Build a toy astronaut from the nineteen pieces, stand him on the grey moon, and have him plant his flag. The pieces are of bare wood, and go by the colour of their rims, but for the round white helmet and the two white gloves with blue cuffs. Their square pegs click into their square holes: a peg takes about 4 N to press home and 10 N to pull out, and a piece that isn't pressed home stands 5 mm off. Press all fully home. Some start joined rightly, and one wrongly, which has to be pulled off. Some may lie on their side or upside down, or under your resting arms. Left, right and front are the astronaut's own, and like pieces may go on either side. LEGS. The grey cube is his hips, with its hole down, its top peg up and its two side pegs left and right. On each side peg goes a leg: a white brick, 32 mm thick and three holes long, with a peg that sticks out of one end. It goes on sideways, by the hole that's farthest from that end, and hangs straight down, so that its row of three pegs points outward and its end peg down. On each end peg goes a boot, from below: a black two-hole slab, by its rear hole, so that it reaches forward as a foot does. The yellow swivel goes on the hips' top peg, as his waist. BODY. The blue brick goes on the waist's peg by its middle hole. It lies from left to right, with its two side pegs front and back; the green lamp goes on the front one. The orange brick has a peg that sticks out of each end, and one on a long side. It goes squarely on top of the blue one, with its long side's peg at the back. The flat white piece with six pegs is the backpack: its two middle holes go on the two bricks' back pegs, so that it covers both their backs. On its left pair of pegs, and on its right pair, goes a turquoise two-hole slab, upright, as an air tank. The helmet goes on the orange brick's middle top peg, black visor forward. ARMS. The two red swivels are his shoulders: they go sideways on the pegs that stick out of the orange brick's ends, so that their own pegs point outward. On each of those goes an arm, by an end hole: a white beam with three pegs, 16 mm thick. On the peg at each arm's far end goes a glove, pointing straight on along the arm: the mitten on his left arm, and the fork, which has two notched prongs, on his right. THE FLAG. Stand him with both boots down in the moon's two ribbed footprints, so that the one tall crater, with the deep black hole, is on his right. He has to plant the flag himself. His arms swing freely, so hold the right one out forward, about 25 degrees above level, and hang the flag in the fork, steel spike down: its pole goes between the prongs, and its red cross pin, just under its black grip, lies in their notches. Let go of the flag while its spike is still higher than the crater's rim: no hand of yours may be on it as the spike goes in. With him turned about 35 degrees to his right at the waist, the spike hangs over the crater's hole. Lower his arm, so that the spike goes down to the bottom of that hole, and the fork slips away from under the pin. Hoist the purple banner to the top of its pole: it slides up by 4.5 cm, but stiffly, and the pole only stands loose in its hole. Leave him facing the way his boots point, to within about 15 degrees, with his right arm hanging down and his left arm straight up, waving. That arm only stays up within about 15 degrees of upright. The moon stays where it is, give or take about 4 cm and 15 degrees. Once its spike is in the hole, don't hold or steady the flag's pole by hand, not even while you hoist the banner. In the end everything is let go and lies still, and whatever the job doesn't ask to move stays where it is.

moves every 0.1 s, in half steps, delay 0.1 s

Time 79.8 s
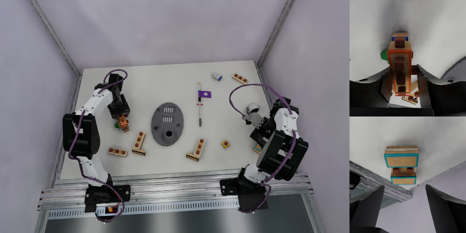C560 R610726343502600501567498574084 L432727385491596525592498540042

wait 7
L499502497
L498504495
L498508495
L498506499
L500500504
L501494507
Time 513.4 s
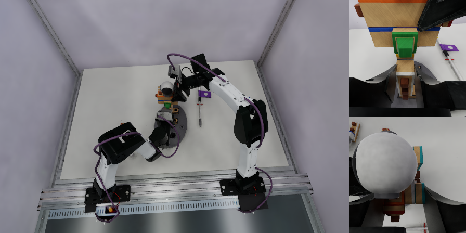C560 R497697397414551509509499600063 L491715386512491599599497488031

R500508491491500500490 L505522507493504510490
R500508496493500501490 L505522507493504510490
R502508501494502499490 L505524507493504510490
R503508499494502499490 L505522507493504510490
R503508499494502499490 L505522507493504510490
R503508499494502499490 L505522507493504510490
R503508499494502499490 L505522507493504510490
R501508498494502499490 L505522507493504510490
R503508499494502499490 L505522507493504510490
R503508499 L505522507493504510490
R503508499 L505522507493504510490
R503508499 L505524507493504510490
R503508499 L505524507493504510490
R501508498 L505522507493504510490
R502508501 L505522507493504510490
R503508499 L505522507493504510490
R502488501494500499490 L505522507493504510490
R501470503491500500490 L505524507493504510490
R502464501493500501490 L505522507493504510490
R502458496 L505522507493504510490
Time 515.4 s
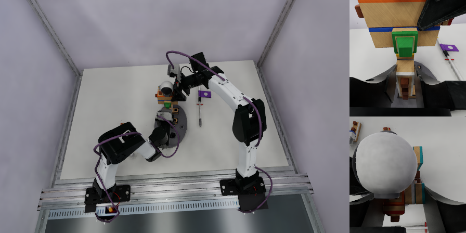C560 R496697397415553506509502600063 L491715386512491599599497488031

R503464495 L505522507493504510490
R502470496503500506490 L503522506493504510490
R501468498504500509490 L503522508492504507490
R501466498504500509490 L503522508492504507490
R501472498504500509490 L503522508492504507490
R501478498504500509490 L503522508492504507490
R501478498504500509490 L503522508492504507490
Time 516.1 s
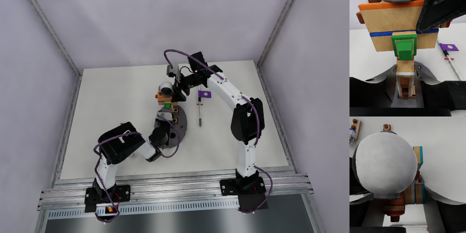C560 R497699397417555505510504599063 L492715386512491599599498487031

R501476498504500509490 L503522506492504507490
R502476496504500509490 L503522506492504507490
R502476496504500509490 L503522506492504507490
R502476496504500509490 L503522506492504507490
R502476496503500508490 L503522506492504507490
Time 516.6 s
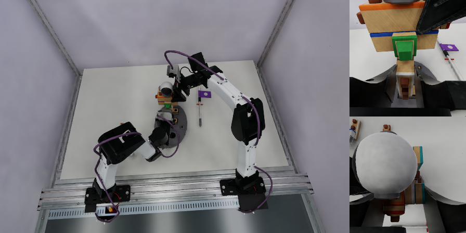C560 R496699397416554506509504599063 L492715386512491599599498488031

R501476498503500506490 L503522506492504507490
R501476498502500505490 L503522506491504509490
R501476498 L503524506491504509490
R501476498 L503522506491504509490
R501478498 L503522506492504507490
R499478497 L503522506492504507490
R497478496 L503522506491504509490
R498478495 L503522506492504507490
R497478496 L503522506491504509490
R497478496 L503524506491504509490
R497480496 L503522506491504509490
R497480496 L503522506492504507490
R497480496 L503522506492504507490
R497480496 L503522506491504509490
R497480496 L503522506491504509490
R497482496 L503522506492504507490
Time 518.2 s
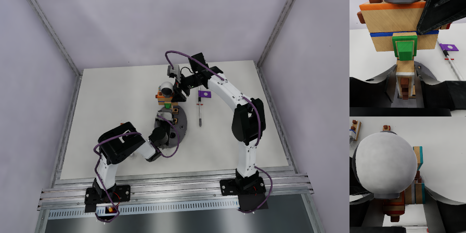C560 R497699397416554507510504599063 L492715386512491599599498487031

R496488498 L503522506492504507490
R497502505 L503522508492502507490
R496516516 L503524508492502507490
R497520519505500498490 L503522508492504507490
R497520519505500498490 L503522506492504507490
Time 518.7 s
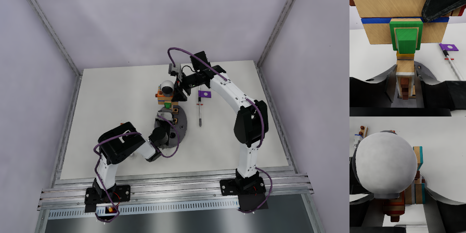C560 R497694394414551505509506599063 L492715386512491599599498487031

R498512521 L503522506492504507490
R500506522 L503522508492502507490
R499508520 L503522506492502507490
R498508517 L503522506492504507490
R501508512 L503522506492504507490
R501506512 L503522508492504507490
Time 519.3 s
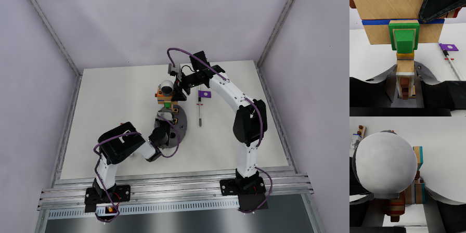C560 R496695395414551505509504600063 L492715386512491599599498487031

R501506512 L503522508492504507490
R501508512 L503522508492502507490
R501508512 L503522506492504507490
R499506511 L503522508492502507490
R499506511 L503522506492504507490
R500504509 L503522508492504507490
R501498507 L503522508492504507490
R502496505 L503522506492504507490
R502496505 L503522506492504507490
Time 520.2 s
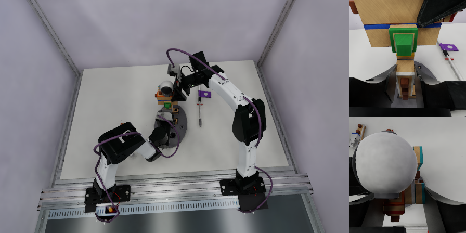C560 R496696396415552505508505600063 L492715386512491599599498487031

R503498504 L503522506492504507490
L503522506492504507490
L503522506492504507490
L503522508492502507490
L503522508492504507490
L503522508492504507490
L503522506492504507490
L503522506492504507490
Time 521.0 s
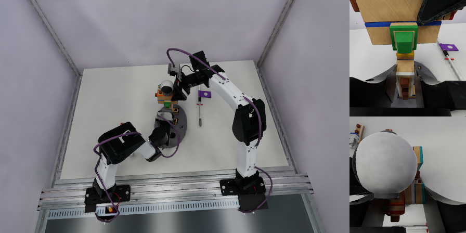C560 R497696397415552506509504600063 L492715386512491599599498487031

L503522508492502507490
R503502504 L503522508492502507490
R506506505502502501490 L503522508492502507490
R506510505 L503522508492504507490
R504514502 L503522508492504507490
R502516496 L503522506492504507490
R502518492 L503522506492504507490
R504518488 L503522508492504507490
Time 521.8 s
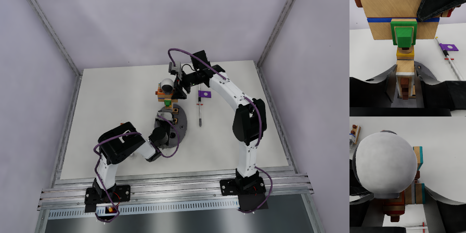C560 R497695399414550508510501600063 L492715386512491599599498487031

R504518488 L503522508492502507490
R504518488 L503522506492504507490
R504514488 L503522508492504507490
R502506492 L503522508492502507490
R500500496 L503522506492502507490
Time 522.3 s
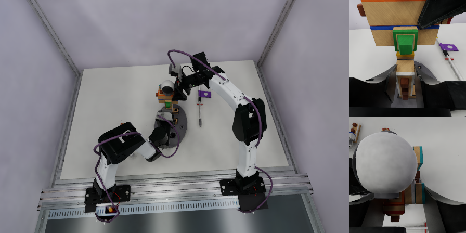C560 R497697398414551507510502599063 L492715386512491599599498487031

R500500496 L503522508492504507490
R500500496 L503522508492504507490
R500500496 L503522506492504507490
R500500496 L503522506492504507490
R500500496 L503522508492502507490
R502500496 L503522508492502507490
R502500496 L503522508492504507490
R502500496 L503522508492504507490
R502500496 L503522506492504507490
R501502494 L503522506492504507490
R501504489 L503522506492504507490
R500508491 L503522508492502507490
R501512494 L503522508492502507490
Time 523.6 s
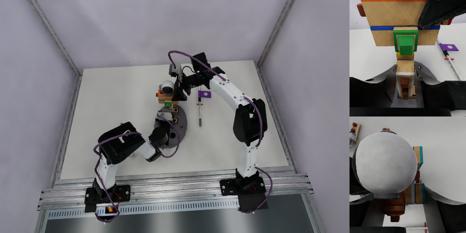C560 R497697398414551508510501600063 L492715386512491599599498487031

R502514496 L503522508492502507490
R502516496 L503522508492504507490
R501516498 L503522508492504507490
R501516498 L503522506492502507490
R501516498 L503522506492502507490
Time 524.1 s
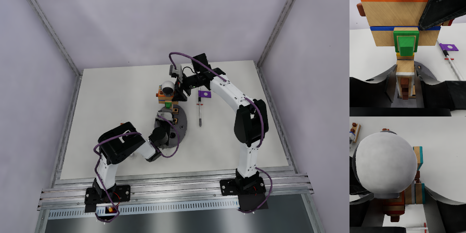C560 R497697397414550508510500600063 L492715386512491599599498487031

R501516498 L503522508492502507490
R501516498 L503522508492502507490
R503516499 L503522508492504507490
R501516498 L503522508492504507490
R501516498 L503522506492504507490
R503516499 L503522506492502507490
R503516499 L503522508492502507490
R501514498 L503522508492502507490
R503514499 L503522508492504507490
R503514499 L503522508492502507490
R503514499 L503522508492502507490
R501514498 L503522508492502507490
R501514498 L503522508492504507490
R501514498 L503522508492504507490
R503512499 L503522506492502507490
R501512498 L503522506492502507490
R503512499 L503522508492502507490
R503512499 L503522508492502507490
R503512499 L503522508492504507490
R503512499 L503522508492502507490
R501512498 L503522506492502507490
R503512499 L503522508492502507490
R501512498 L503522508492504507490
R503510499 L503522508492504507490
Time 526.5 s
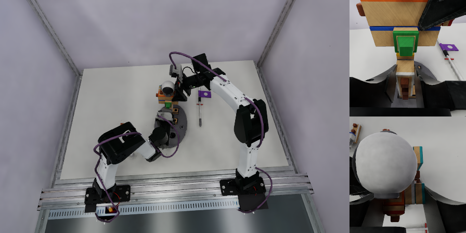C560 R497697397414550508510501600063 L492715386512491599599498487031

R503510499 L503522506492502507490
R503512499 L503522506492502507490
R503510499 L503522508492502507490
R498512495498494495490 L503522508492502507490
R496512491499488493490 L503522508492504507490
R494510490499496493490 L503522508492502507490
R493508487498506495490 L503522506492502507490
R496510487498500495490 L503522506492504507490
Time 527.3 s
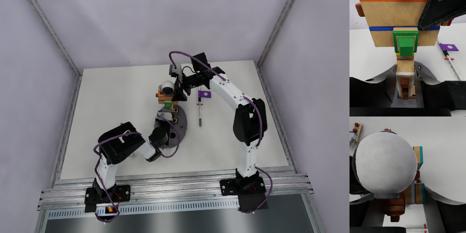C560 R497697397413550506508501600063 L492715386512491599599498487031

R496510487498490495490 L503522506494504508490
R493510483497496494490 L503522506494504508490
R491508482496504495490 L503522506493504510490
R495510484497500494490 L503522506493504510490
R496510482496494495490 L503522506493504510490
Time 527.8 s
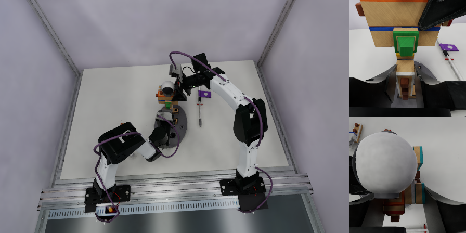C560 R497697397413549506508501600063 L492715386512491599599498488031

R495510488497494494490 L503522506493504510490
R496508491499498493490 L503522506491504509490
R498508495499500493490 L503522506491504509490
R497508496501500494490 L503522506493504510490
R497508496501500494490 L503522506494504508490
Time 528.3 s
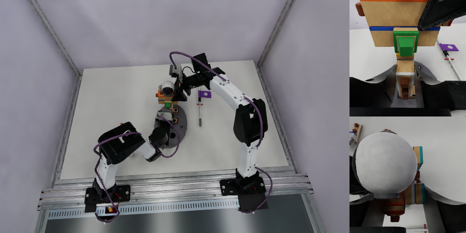C560 R497697397413549507508501600063 L492715386512491599599498488031

R497508496501500494490 L503522506493504510490
R497508496501500494490 L503522506493504510490
R497508496501500494490 L503522506493504510490
R497508496501500494490 L503522506491504509490
R497508496501500494490 L503522506494504508490
R497508496501500494490 L503522506493504510490
R497508496501500494490 L503522506494504508490
R497508496501500494490 L503522506493504510490
R497508496501500494490 L503522506494504508490
R497508496501500494490 L503522506493504510490
R497508496501500494490 L503522506493504510490
R497508496501500494490 L503522506492504507490
R497510492497496494490 L503522508494504508490
R497512489493490492490 L503522506493504510490
R496512487492498494490 L503522506493504510490
R495512484494506495490 L503522506492504507490
R498514481496500495490 L503522506494504508490
R499514479494492495490 L503522506494504508490
R496512478492496494490 L503522506493504510490
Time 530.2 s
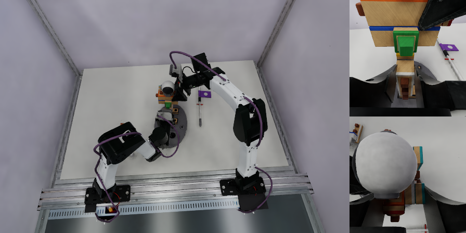C560 R497697397413549506508502600063 L492715386512491599599498488031

R492512476492504494490 L503522506493504510490
R496514478492500494490 L503522506494504508490
R499514477490494493490 L503522506491504509490
R498512483493496492490 L503522506493504510490
R497512489495498493490 L503522506494504508490
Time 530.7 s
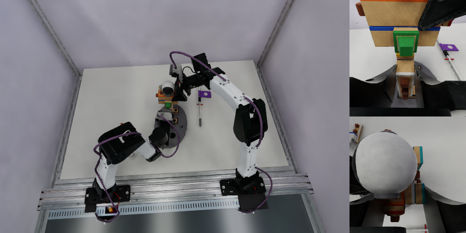C560 R497697397413549506508502600063 L492715386512491599599498487031

R499512493499500493490 L503522506494504508490
R498510495499500493490 L503522506492504507490
R498510495499500493490 L503522506494504508490
R498510495499500493490 L503522506493504510490
R498510495499500493490 L503522506491504509490
R498510495499500493490 L503522506492504507490
R498510495499500493490 L503522506493504510490
R498510495499500493490 L503522506493504510490
R498510495499500493490 L503522506492504507490
R498510495499500493490 L503522506494504508490
R498510495499500493490 L503522506494504508490
R498510495499500493490 L503522506494504508490
R498510495499500493490 L503522506492504507490
R498510495499500493490 L503522506494504508490
R498510495499500493490 L503522506493504510490
R496512491497494492490 L503522506494504508490
R496512487493490492490 L503522506494504508490
R493510483495496493490 L503522508492504507490
R490510479494506495490 L503522506492504507490
R495512479494500495490 L503522506493504510490
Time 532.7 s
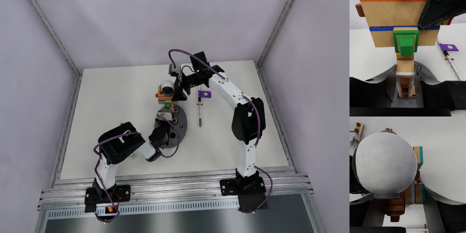C560 R497697398414550504507503600063 L492715386512491599599498488031

R497514476492490494490 L503522506493504510490
R491512473492494494490 L503522506493504510490
R486512470492502494490 L503522506493504510490
R492514471492500494490 L503522506493504510490
R497514471490492493490 L503522506493504510490
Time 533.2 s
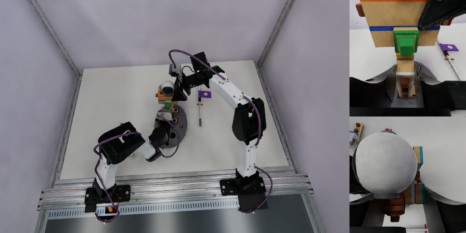C560 R497697397413550505508503600063 L492715386512491599599498487031

R496512478492492494490 L503522506494504508490
R495512484495496493490 L503522506494504508490
R495512488497500492490 L503522506492504507490
R497510494499500493490 L503522506492504507490
R497510496502500492490 L503522506494504508490
R497510496501500494490 L503522506494504508490
R497510496501500494490 L503522506492504507490
R497510496501500494490 L503522506491504509490
R497510496501500494490 L503522506493504510490
R497510496501500494490 L503522506494504508490
R497510496501500494490 L503522506492504507490
R497510496501500494490 L503522506492504507490
R497510496501500494490 L503522506494504508490
R496510495501500494490 L503522506494504508490
R497510496501500494490 L503522506494504508490
R497510496501500494490 L503522506491504509490
R497510496501500494490 L503522506492504507490
R497510496501500494490 L503522506491504509490
R497490496501500494490 L503522506494504508490
R498472499501500494490 L503522506494504508490
R498466495501500494490 L503522508494504508490
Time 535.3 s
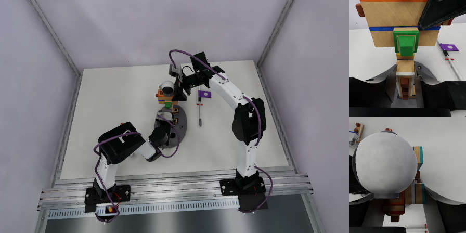C560 R497698397414550505507503600063 L492715386512491599599498487031

R497460489 L503522506492504507490
R497466489506498497490 L503522506492504507490
R497474492507498499490 L503522506492502507490
R498472495508498502490 L501522507492502507490
R498470495507500504490 L501522507492502507490
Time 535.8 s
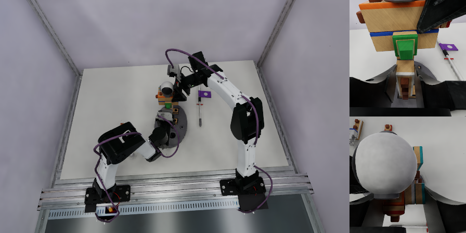C560 R497699397416554504508505600063 L492715386513491599599498487031

R498476495507500504490 L501522507492502507490
R498482495507498504490 L501522507492502507490
R499482493505498503490 L501522507492502507490
R499482493 L501522507492502507490
R499482493 L501522507492502507490
R499482493 L501522507492502507490
R499482493 L501522507492502507490
R499482493 L501522507492502507490
R499482493 L501522507492502507490
R499482493 L501522507492502507490
R499482493 L501522507492502507490
R499482493 L501522507492502507490
R499482493 L501522507492502507490
R499482493 L501522507492502507490
R499482493 L501522507492502507490
R499482493 L501522507492502507490
R501488494 L501522507492502507490
R500494496502500501490 L501522507492502507490
R500498496 L501522507492502507490
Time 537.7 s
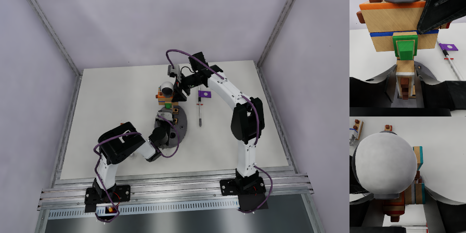C560 R497699397415553504507505600063 L492715386513491599599498487031

R499502497501500498490 L501522507492502507490
R500502496 L501522507492502507490
R500502496 L501522507492502507490
R500502496 L501522507492502507490
R500502496 L501522507492502507490
R500502496 L501522507492502507490
R500502496 L501522507492502507490
R500502496 L501522507492502507490
R500502496 L501522507492502507490
R500502496 L501522507492502507490
R500502496 L501522507492502507490
R500502496 L501522507492502507490
R500502496 L501522507492502507490
R500502496 L501522507492502507490
R507526495497496492490 L501522507492502507490
R513552493496494487490 L501522507492502507490
R517566493491492482490 L501522507492502507490
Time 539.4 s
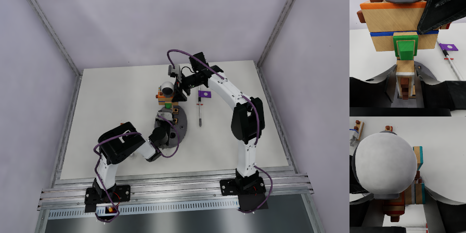C560 R497699397415552503506505600063 L492715386513491599599498487031

R522580491487494477490 L501522507492502507490
R524576488485510477490 L503522508492502507490
R524574483485526477490 L503522508492502507490
R523570485485530477490 L501522507494502508490
R518558487484530478490 L503522508494504508490
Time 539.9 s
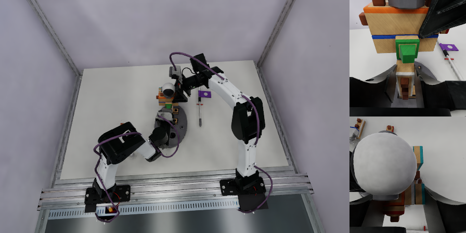C560 R497700397413550503504502600063 L492715386512491599599498487031

R508538493487514482490 L501522507492502507490
R502516496495502488490 L502522505492502507490
R496506498497496492490 L502522505492502507490
R493496501500492496490 L501522507492502507490
R494496499500494496490 L502522505494504508490
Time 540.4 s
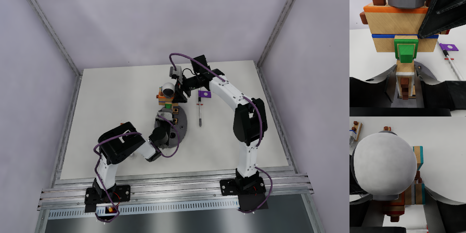C560 R497700397414550506508503600063 L492715386512491599599498487031

R494496499 L501522507494504508490
R496498498 L502522505492504507490
R496498500 L502522505492504507490
R496498500 L502522505494504508490
R496498500 L502522505494504508490
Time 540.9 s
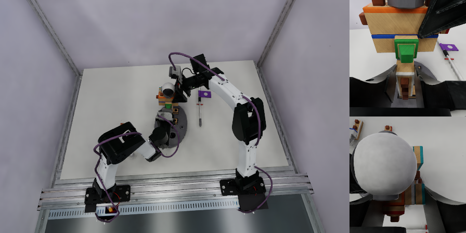C560 R497700397414551504506503600063 L492715386512491599599498487031

R496498498 L502522505492504507490
R496496498 L502522505492504507490
R496496498 L502522505492504507490
R496496498 L502522505494504508490
R495496497 L502522505494504508490
R496498498 L502522505492504507490
R496496498 L502522505492504507490
R496498498 L500516504495502504521
R496496498 L498510504499500502521
R495496497 L495514484498500504520
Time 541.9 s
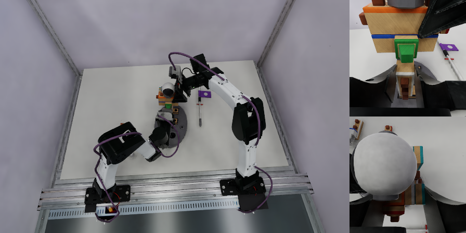C560 R497700397414551504506503600063 L492717385513494599599500487040

R496496498 L491484473507498495500
R496496498 L484450469514496487500
R496498498 L482436470515494483500
R496498498 L469428473515490483500
L462430474514488487500
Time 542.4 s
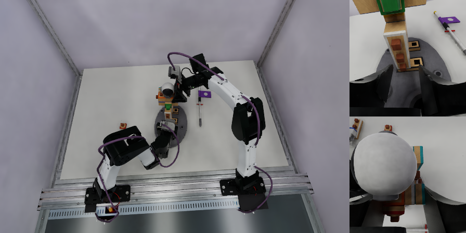C560 R497700397415552504506503600063 L492728375519504598598508481050

L457436473511490492500
L458444476509490496500
L451452486505492503500
L447458497502492510500
L436464519497492514500
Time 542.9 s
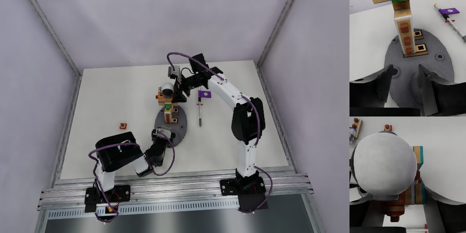C560 R497700397415552504506502600063 L486727366520507598597512479050

L432470535494490520500
L434478545492492520500
L443478549490496520500
L441482548484500519500
L433486551479500519500
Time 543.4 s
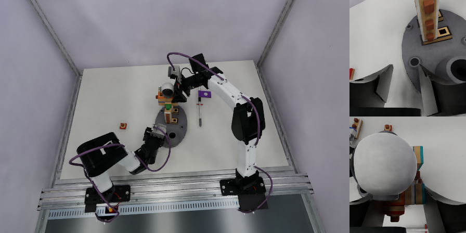C560 R497700397415552504506502600063 L474732367515523596594527479050

L424482551477498515500
L422478550475498509500
L439472545481500506500
L439464540481498502500
L430468531478498502500
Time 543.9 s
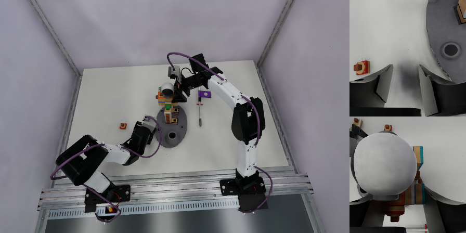C560 R497700397415552504506502600063 L459737371509546588591532474050

L430470527481496502500
L420472515477494501500
L421474504474494498500
L435472504480494499500
L434474493477494497500
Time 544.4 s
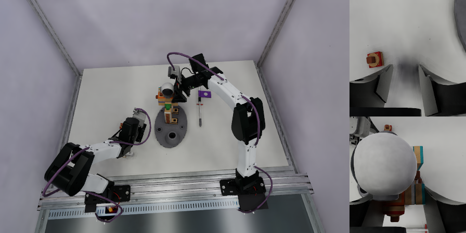C560 R497700397415552504506503600063 L446738371505563578593525473050

L437474483473496495500
L427472471467490490500
L424466465465486484500
L436454476470484480500
L448440496475482478500
